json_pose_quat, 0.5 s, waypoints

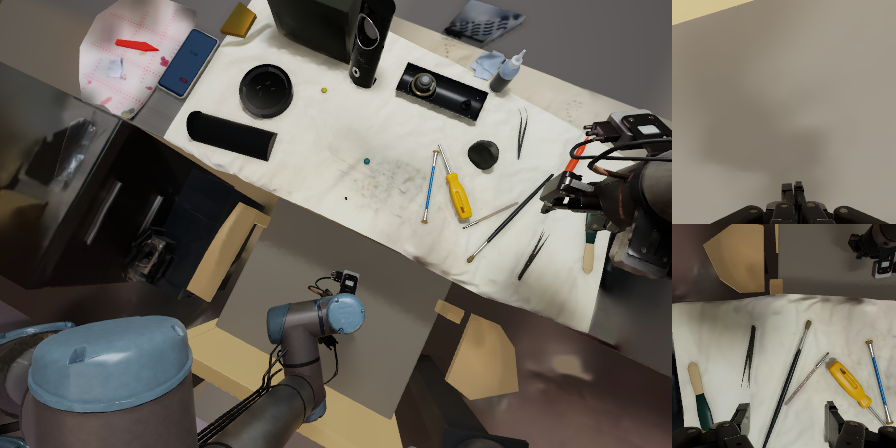R 494 -400 495, 0 0 -100, 31 95 0, 64. L 247 -56 48, -11 9 -99, 63 77 0, 3. Camera 380 -100 1000, 11 9 -99, 13 -99 -7
{"right": {"position": [0.494, -0.400, 0.495], "rotation": [0.001, 0.155, 0.988, -0.002], "gripper": 0.064}, "left": {"position": [0.247, -0.056, 0.048], "rotation": [0.067, -0.335, -0.939, -0.026], "gripper": 0.003}}

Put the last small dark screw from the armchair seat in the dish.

{"right": {"rotation": [0.002, 0.155, 0.988, -0.001]}, "left": {"position": [0.247, -0.056, 0.255], "rotation": [0.043, -0.335, -0.941, -0.016], "gripper": 0.000}}
